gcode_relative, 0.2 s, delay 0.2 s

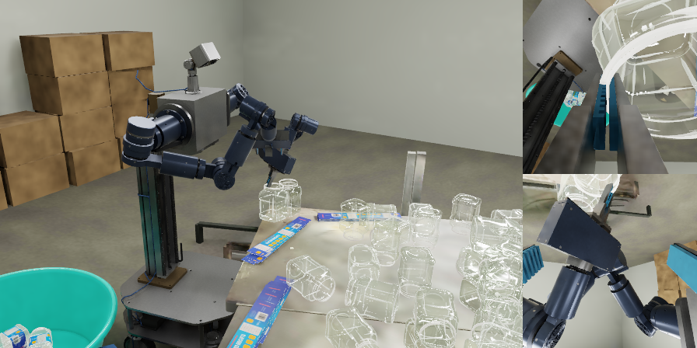R 340 -17 364, -24 73 -64, -95 -31 0, 92. L 292 110 171, -30 -24 -92, 79 -61 -11, 3. Camera 918 -1671 909, -33 88 -34, 94 35 0

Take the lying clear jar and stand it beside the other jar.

T2 G91 G1 X0.3 Y0.0 Z0.0 A-0.1 B0.0 C0.1 S0.0
